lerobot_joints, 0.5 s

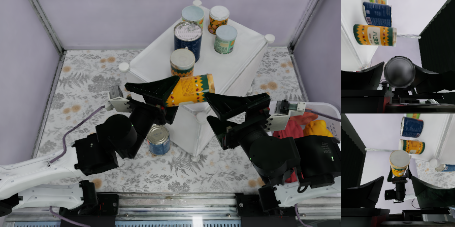R joints 95 55 81 -48 72 104, 123 -80 454, 92 38 -10, -4 -16 -99, 86. L joints -73 59 57 7 -46 -94, 196 8 428, 90 -42 8, -3 12 99, 77. Camera -178 4 945, 51 2 -86, 1 -100 -2
{"right_j1.pos": 94.7, "right_j2.pos": 55.2, "right_j3.pos": 81.1, "right_j4.pos": -48.1, "right_j5.pos": 72.1, "right_j6.pos": 103.7, "right_grip.pos": 100, "left_j1.pos": -72.9, "left_j2.pos": 58.5, "left_j3.pos": 56.6, "left_j4.pos": 6.5, "left_j5.pos": -46.4, "left_j6.pos": -93.7, "left_grip.pos": 90}

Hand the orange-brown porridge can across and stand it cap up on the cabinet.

{"right_j1.pos": 74.8, "right_j2.pos": 54.9, "right_j3.pos": 73.3, "right_j4.pos": -28.7, "right_j5.pos": 49.9, "right_j6.pos": 90.8, "right_grip.pos": 100, "left_j1.pos": -72.9, "left_j2.pos": 58.5, "left_j3.pos": 56.6, "left_j4.pos": 6.5, "left_j5.pos": -46.4, "left_j6.pos": -93.7, "left_grip.pos": 41}
